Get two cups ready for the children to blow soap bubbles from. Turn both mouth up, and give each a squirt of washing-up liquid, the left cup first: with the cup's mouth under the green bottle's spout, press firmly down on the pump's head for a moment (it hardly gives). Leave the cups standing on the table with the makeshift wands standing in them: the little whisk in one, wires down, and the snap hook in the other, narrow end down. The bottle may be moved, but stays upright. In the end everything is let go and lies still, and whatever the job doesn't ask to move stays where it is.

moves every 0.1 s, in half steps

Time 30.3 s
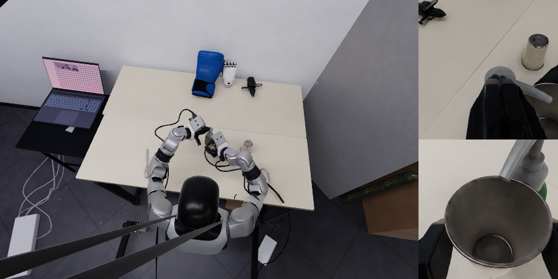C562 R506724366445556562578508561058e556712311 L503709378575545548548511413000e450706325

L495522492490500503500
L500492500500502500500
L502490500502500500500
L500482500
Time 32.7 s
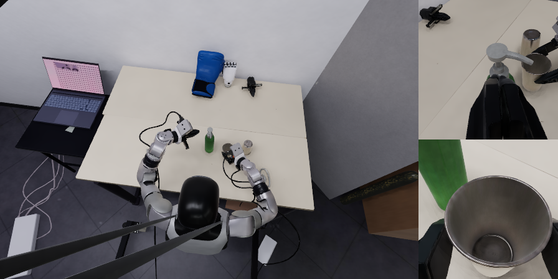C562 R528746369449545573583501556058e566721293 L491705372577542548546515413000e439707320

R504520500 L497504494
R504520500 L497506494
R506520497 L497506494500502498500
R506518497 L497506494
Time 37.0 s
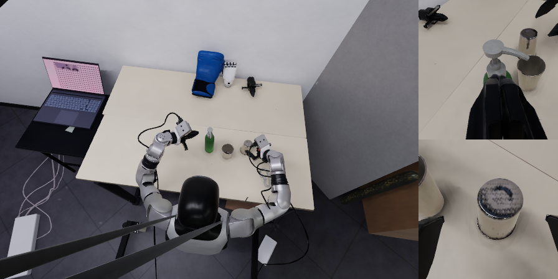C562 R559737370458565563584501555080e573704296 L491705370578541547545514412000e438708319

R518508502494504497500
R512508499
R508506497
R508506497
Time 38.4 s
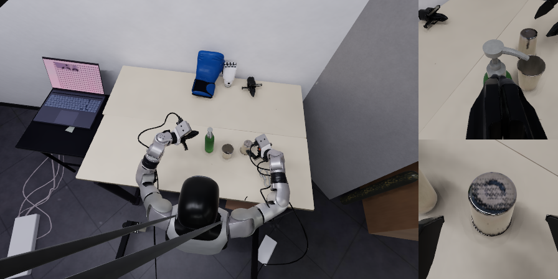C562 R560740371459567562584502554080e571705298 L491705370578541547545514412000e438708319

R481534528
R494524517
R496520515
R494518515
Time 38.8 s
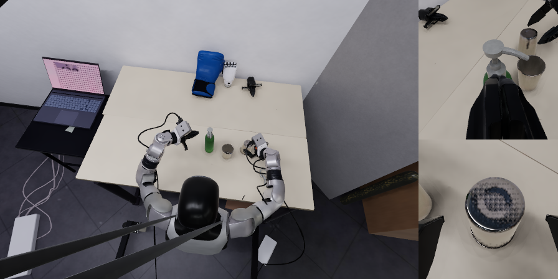C562 R557744374459567562584502553080e568707302 L491705370578541547545514412000e438708319

R492518517
R493516513
R493514511
R493512511
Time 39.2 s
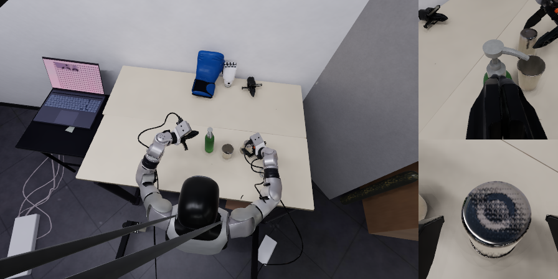C562 R556747376459567562585502553080e566708304 L491705370578541547545514412000e438708319

R493512513
R493512511
R495510507
R496504502
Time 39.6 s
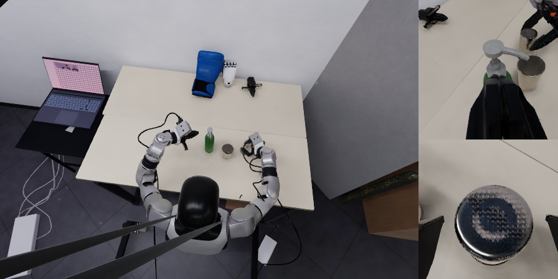C562 R556749378460567562585502553080e564708305 L491705370578541547545514412000e438708319

hold
R496500500
R496500500
R496500500
R496500500
R496500500
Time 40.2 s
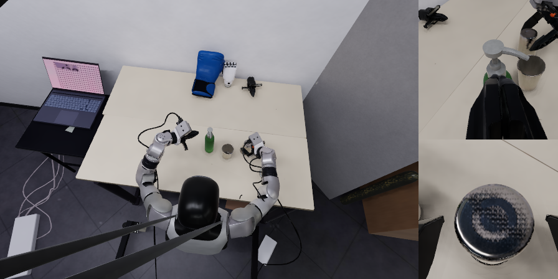C562 R556749378460567562585501553080e564709305 L491705370578541547545514412000e438708319

R496498500
hold
hold
hold
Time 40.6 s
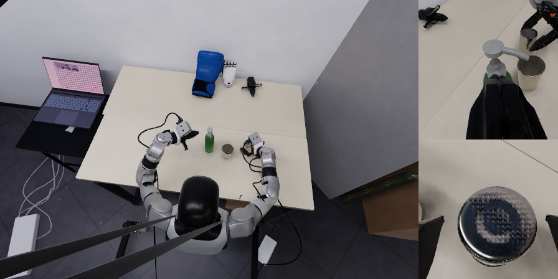C562 R555749378460567562584501554080e564709305 L491705370578541547545514412000e438708319

hold
R500500500500500500460 L500500500500502500540
R500500500500500500460 L500500500500502500540
R500500500500500500460 L500500502500500500540
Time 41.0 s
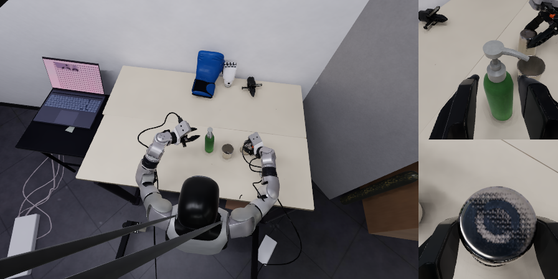C562 R555749378460567562584501554050e564709305 L491705371579540546545514412038e438708319

R500500500500500500460 L500502502500500502540
R500500500500500500460 L500502500500500502537
R500500500500500500460 L502500500500500502522
L500498500500500500507
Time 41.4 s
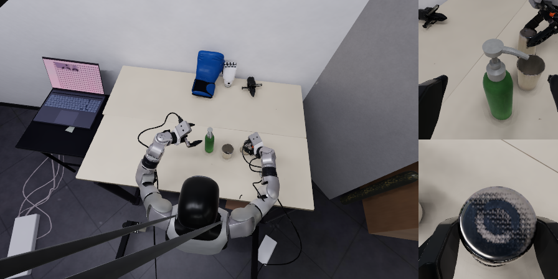C562 R555749378460567562584501554050e565708305 L491706370579541546545514412081e438708319

hold
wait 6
R500484500504500500490 L503510492485502496500
R498470496506498497490 L506520483473506493500
R493458493516494496490 L509528475460508488500
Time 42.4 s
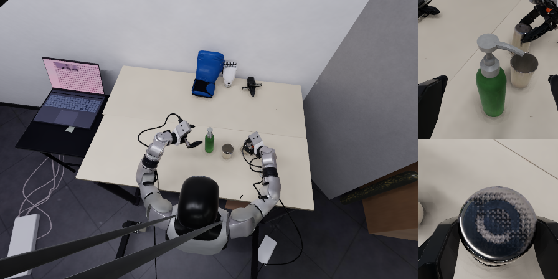C562 R555746378461567563584498554050e566708304 L491708369580544541543505410081e439708319

R489454489522494496490 L509528473458510486500
R482452484529490493490 L511530471456510487500
R476446484535488492490 L511530471456510487500
R476446483541486491490 L511528469456510487500
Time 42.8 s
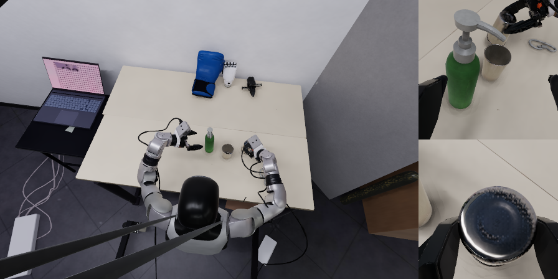C562 R554741374461559570580485558050e571709296 L492713364585546525538479410081e440708320

R474442485545484491490 L511528471459510488500
R476442483547484489490 L511526473463510490500
R476442483549486487490 L511526473465510490500
R480446482549486487490 L511524473465510490500
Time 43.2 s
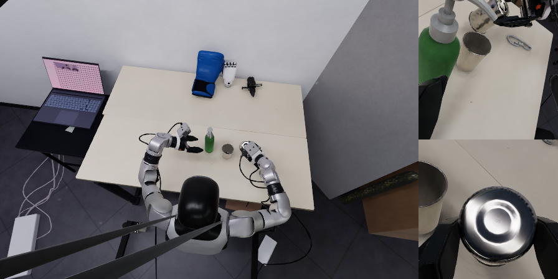C562 R550734370457544579573465559050e574710288 L494717360589544512532457416081e441709320

R480448482549486487490 L511524473465510490500
R480450480549486487490 L511526475465510492500
R479452476549486485490 L511522475467510490500
R477456474547484485490 L511522475465510490500e500496502
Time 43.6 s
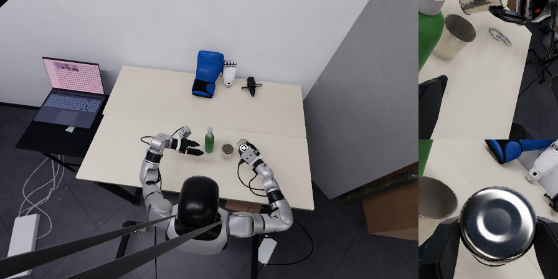C562 R546728367453526584564445553050e575712281 L495722356591541499526439425081e442709321

R475458473547484485490 L511522473465510490500e500494502
R471466471547484487490e493524475 L511526471460510488500
R466472467545484489490e489530477 L511526471460510486500
R462482462543482489490 L511526473458510486500
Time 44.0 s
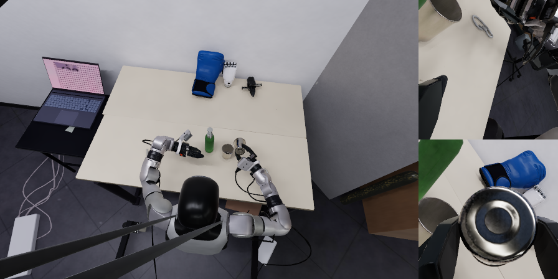C562 R540724362445508583554428542050e574716278 L496726351593533486518422440081e443709321

R457490460541482489490 L511524473456508487500
R449504455539480492490 L510524477458504486500
R440516450536480494490 L506522481462500486500
R455520459524484495490 L504514485473500489500
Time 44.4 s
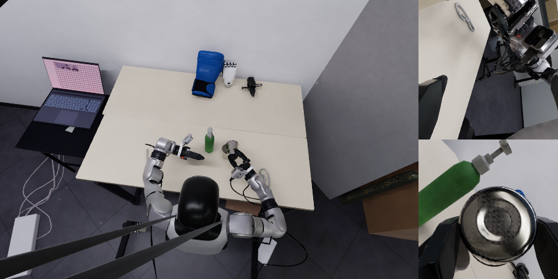C562 R530723355436491576546417530050e571721276 L498730348595521478511410459081e445710322

R453522459522484496490 L501512490475496489500
R449526457526482495490 L503510490475494489500
R451526459522484498490 L503508492477494488500e496506496
R453528459520484496490 L503506494476492486500e495504494
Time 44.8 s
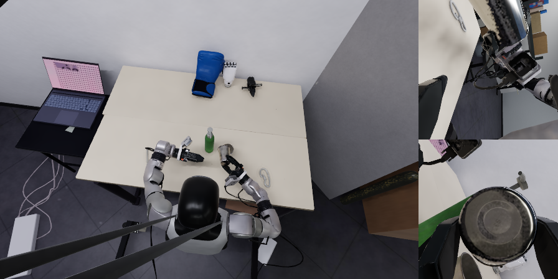C562 R521726349428482567542411521050e567726276 L498731347597513480507404472081e446712321

R453524461520484496490 L501508494475492489500
R453526461518484496490 L503506494477492488500
R469518471512490499490 L503506494483494492500
R475514475510492499490 L503504494485496492500
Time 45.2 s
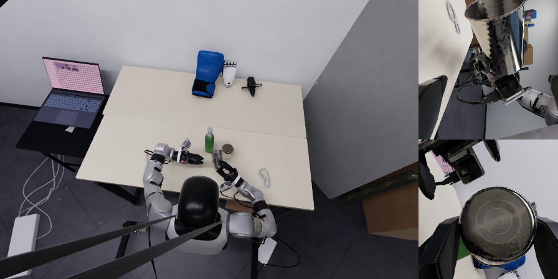C562 R514729344423477559538408513050e564729276 L498733346598507483504402483081e445713320

R478512478508492501490 L504502496485496492500
R478514478508492501490 L504502496485496492500
R482514480506494501490 L504502496487496491500
R484512484504494500490 L502500496489496491500
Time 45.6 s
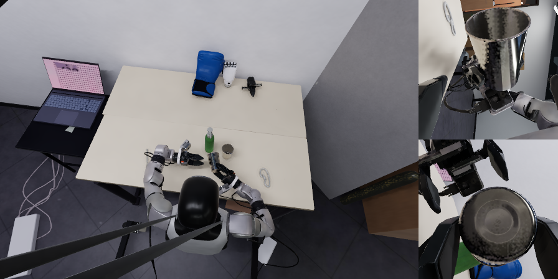C562 R511730341420474554536407509050e563730277 L498733346599502485501401489081e445714320

R484510484502494502490 L502502496489496493500
R484510486502494502490 L502502496489496493500
R486508485502496502490 L504502496489498493500e496498500
R489508487502496502490 L504500496491498495500e496496500
